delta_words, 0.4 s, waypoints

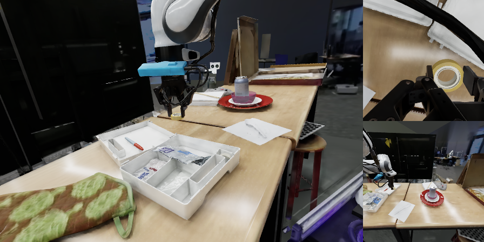R -37 197 610, -1 100 1, -93 -1 37, 44. Camera 286, -4 35 94, 99 10 0

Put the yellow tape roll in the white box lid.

R left 60 down 20 near 12 tipnear 1 cw 5 close 40
